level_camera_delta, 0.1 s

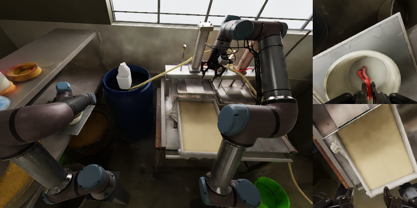R 324 465 631, -15 95 -27, 87 0 -50, 55. L -665 809 631, -32 94 9, -55 -11 -82, 9. Camera 934, 1 74 67, 100 -2 0

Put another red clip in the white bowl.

R500500500500500500501 L478555503500500500491
